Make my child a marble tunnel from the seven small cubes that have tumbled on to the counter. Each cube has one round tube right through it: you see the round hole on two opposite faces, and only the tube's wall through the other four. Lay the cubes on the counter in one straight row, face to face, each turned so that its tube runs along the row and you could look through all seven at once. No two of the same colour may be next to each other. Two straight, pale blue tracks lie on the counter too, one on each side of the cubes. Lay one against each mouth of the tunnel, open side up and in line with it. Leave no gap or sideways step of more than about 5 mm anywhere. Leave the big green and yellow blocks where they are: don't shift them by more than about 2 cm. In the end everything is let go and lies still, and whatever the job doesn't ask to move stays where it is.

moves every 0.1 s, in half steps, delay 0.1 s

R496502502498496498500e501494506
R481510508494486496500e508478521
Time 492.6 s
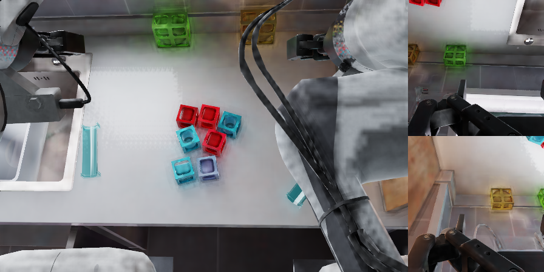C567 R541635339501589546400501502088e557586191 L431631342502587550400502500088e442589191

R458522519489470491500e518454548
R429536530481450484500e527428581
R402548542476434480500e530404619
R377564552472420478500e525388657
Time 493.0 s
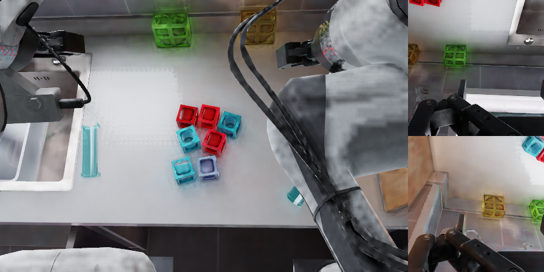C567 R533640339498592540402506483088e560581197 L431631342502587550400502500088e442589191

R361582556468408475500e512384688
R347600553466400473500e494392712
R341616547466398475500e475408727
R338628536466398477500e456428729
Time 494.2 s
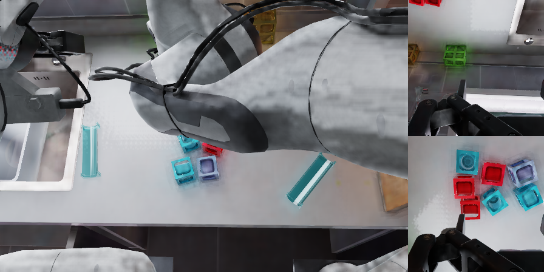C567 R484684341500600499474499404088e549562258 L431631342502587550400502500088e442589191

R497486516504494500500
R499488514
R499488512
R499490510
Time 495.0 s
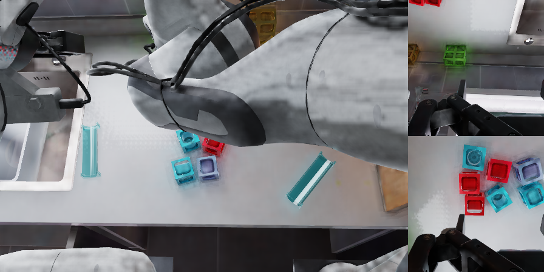C567 R484682343500600500476500403088e549562259 L431631342502587550400502500088e442589191

hold
R503520508500500500469
R507542517500502500468
R508568529500502500471
R509590537498502500481
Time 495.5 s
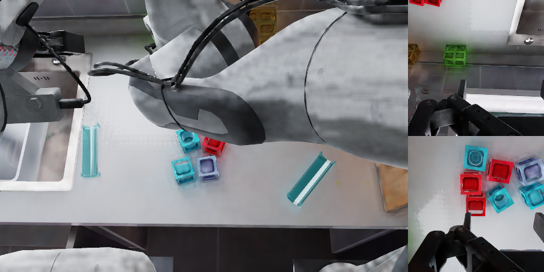C567 R484685345500600501476501403065e547563262 L431631342502587550400502500088e442589191

R509594537498502500491
R509598539
R509594541
R505570535
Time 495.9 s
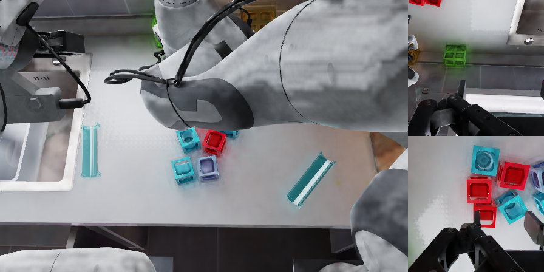C567 R486698349501600500476500403056e544565270 L431631342502587550400502500088e442589191

R503562532
R501556530
R500542524
R500540520
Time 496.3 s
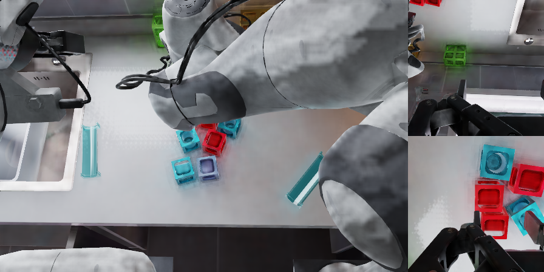C567 R487706352501600500476500403056e541568277 L431631342502587550400502500088e442589191

R500538518
R501530516
R501530514
R501530514
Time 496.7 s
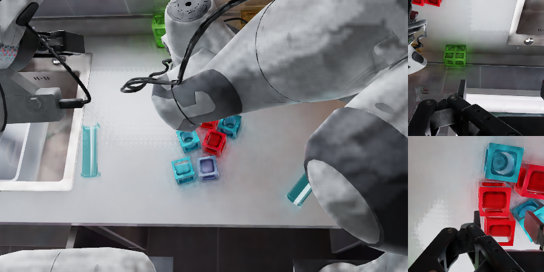C567 R487710353501600500476500403056e539569280 L431631342502587550400502500088e442589191

R499524512
R499524510
R499524510
R501522510
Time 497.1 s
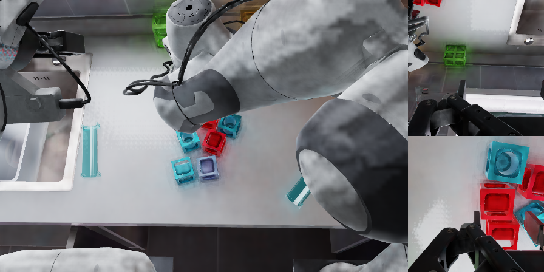C567 R487713354501600500476500403056e538570282 L431631342502587550400502500088e442589191

R501522508
R501520508
R499518508
R499514508
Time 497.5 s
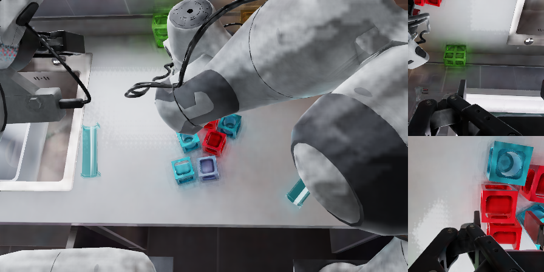C567 R487715354501600500476500403056e537571284 L431631342502587550400502500088e442589191

R499514508
R499510508
R499510508
R499508506
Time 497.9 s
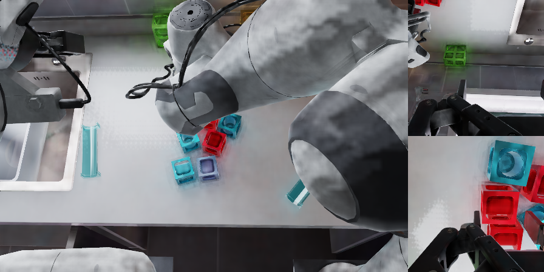C567 R487715354501600500476500403056e537572284 L431631342502587550400502500088e442589191

R499508506
R499508506
R499508506
R499506506
R500504504
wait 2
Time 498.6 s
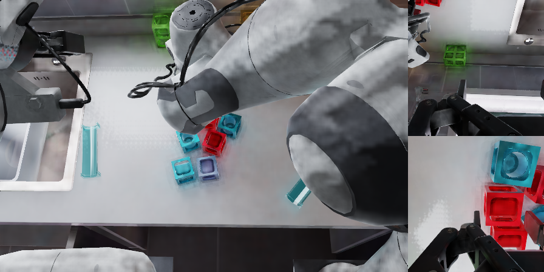C567 R487716355500600500476500403056e537572285 L431631342502587550400502500088e442589191

R496498498
R498498498
hold
hold
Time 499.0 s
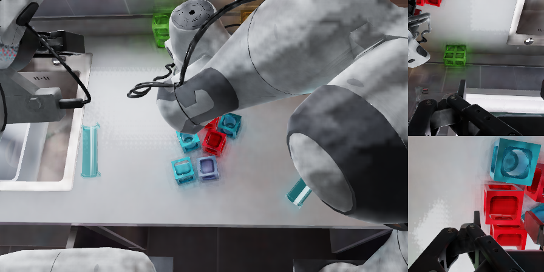C567 R487716355500600500476500403056e537572286 L431631342502587550400502500088e442589191

hold
R500500496
R498500496
R498506496
R500512496
R500512496
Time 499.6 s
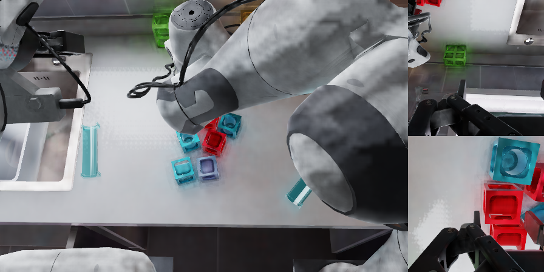C567 R487717355500600500475500403056e537572286 L431631342502587550400502500088e442589191

R500516498
R500520498
R500522498
R500522498
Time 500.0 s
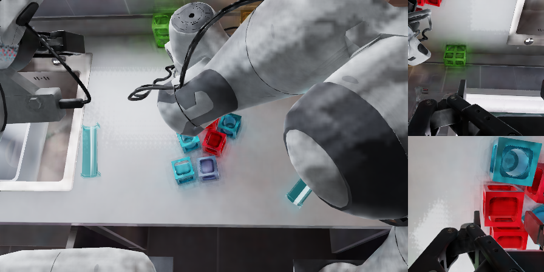C567 R487719355500600500475500403056e536573287 L431631342502587550400502500088e442589191

R500522498
R502522500
R502522500
R502520502
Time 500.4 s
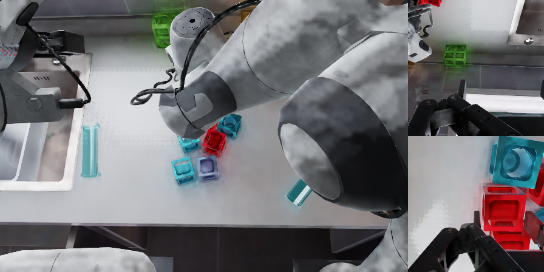C567 R487722354500600500475500403056e536574289 L431631342502587550400502500088e442589191

R502520502
R502518502
R502512504
R504508504
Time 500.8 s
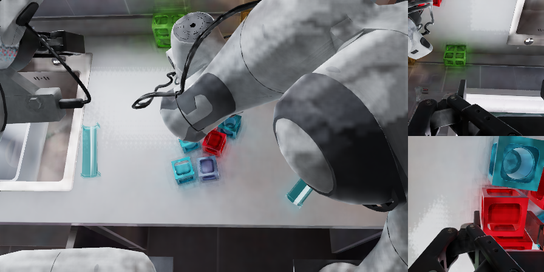C567 R486724354500600500475499403056e535575290 L431631342502587550400502500088e442589191

R504504504
R504502504
R504502504
R504502504
hold
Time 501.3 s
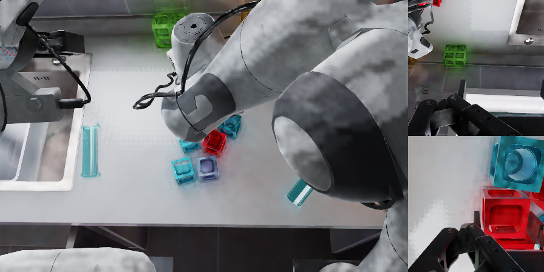C567 R487724354500600500475500403056e535575290 L431631342502587550400502500088e442589191

hold
hold
R496502498
hold
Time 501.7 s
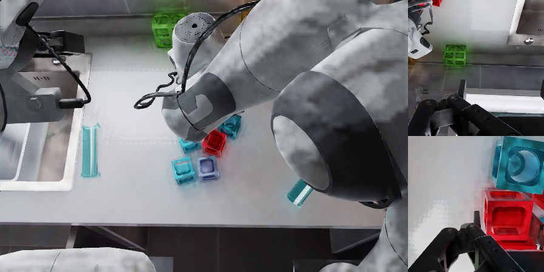C567 R487724355500600500475500403056e535576290 L431631342502587550400502500088e442589191

hold
hold
hold
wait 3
R500498500500500500460
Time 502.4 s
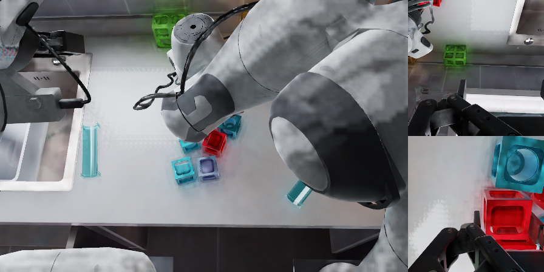C567 R487725354500600500475500403056e534576290 L431631342502587550400502500088e442589191

R500498500500500500460
R500500500500500500460
R500500498500500500460
R500500498500500500460
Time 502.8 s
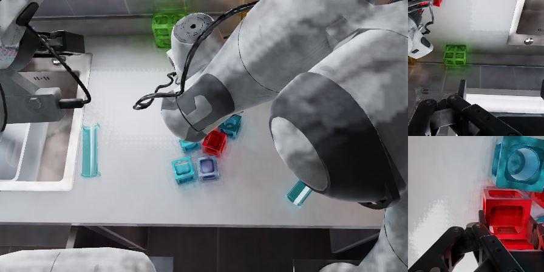C567 R487725355500600500475500403045e534576290 L431631342502587550400502500088e442589191

R500500498500500500460
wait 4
R500476498
R500450498
R504410500500504500490
R510372501500508500490
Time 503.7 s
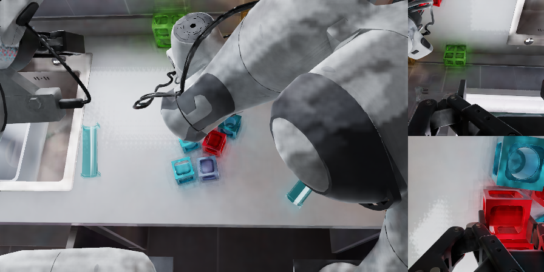C567 R487722355500600501475501403045e536574288 L431631342502587550400502500088e442589191

R526380506498524500490
R539404509498538500490
R553444513496550502490
R561476515496554502490
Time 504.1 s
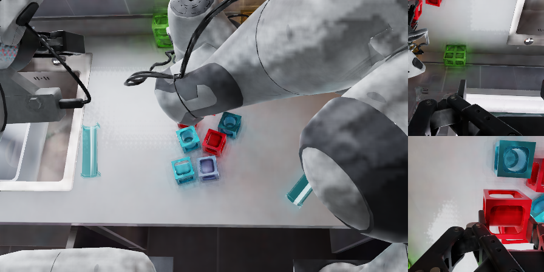C567 R489707359500600503461503408045e539570282 L431631342502587550400502500088e442589191

R563494515494556501490
R563500513494556501490
R559500515494556501490
R557500515496556502490
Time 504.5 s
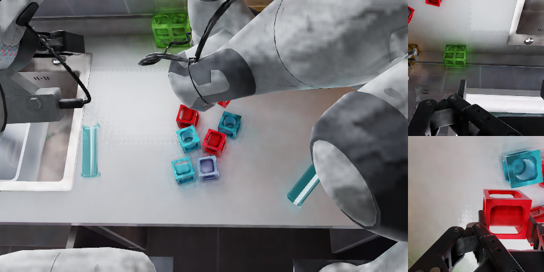C567 R498707364500600502437502422045e542569281 L431631342502587550400502500088e442589191

R555500517496556502490
R553502517496556502490
R553502519494558501490
R552504521494558501490
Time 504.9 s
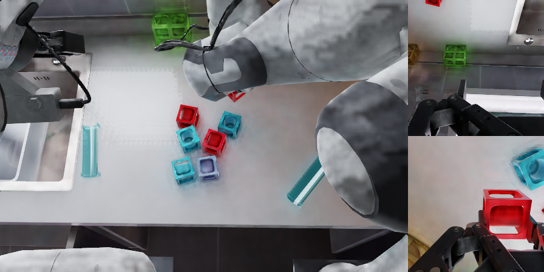C567 R506707368501600502418502443045e543569282 L431631342502587550400502500088e442589191

R552504522494558501490
R550504524496556504490
R548504528496556504490
R548506530496556504490
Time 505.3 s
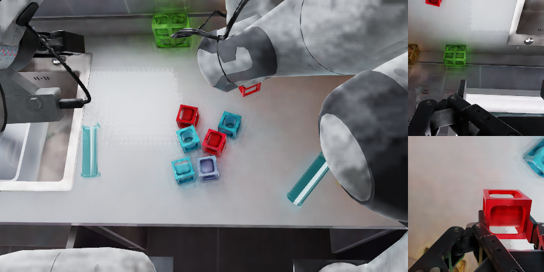C567 R514708371501600502405502468045e544569284 L431631342502587550400502500088e442589191

R544512530496552502490
R540518527496548502490
R532530523496540502490
R524540520496534504490
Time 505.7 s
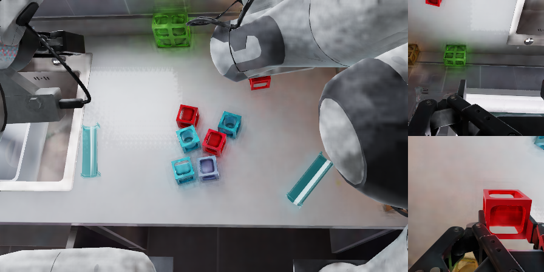C567 R521710375502600502400502492045e544571286 L431631342502587550400502500088e442589191

R515548515496524504490
R507550513498514504490
R501540510498508504490
R499534508498504504490
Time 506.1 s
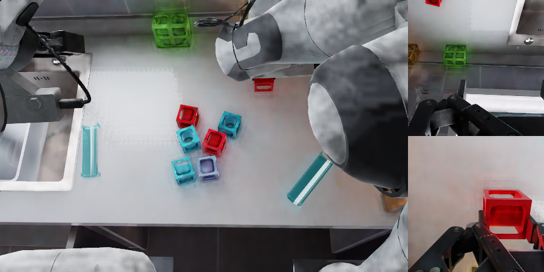C567 R523717376502600501400502501045e543573290 L431631342502587550400502500088e442589191

R497526508
R497518508
R498518506
R498518506
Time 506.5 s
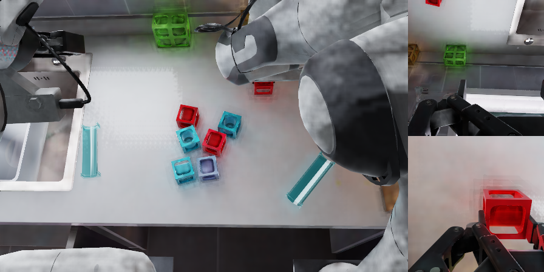C567 R523720376502600500400502502045e542575293 L431631342502587550400502500088e442589191

R498514506
R498514506
R496512506
R496512506
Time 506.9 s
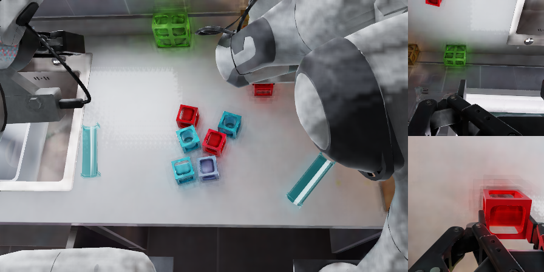C567 R523722376502600500400502502045e541576294 L431631342502587550400502500088e442589191

R496512504
R496510504
R496510504
R496506504
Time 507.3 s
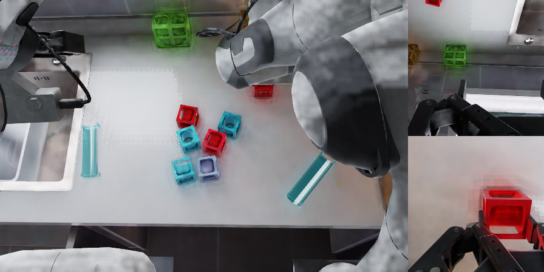C567 R523723376502600500400502502045e541576295 L431631342502587550400502500088e442589191

R496504504
R496502504
R496502504
R496502504
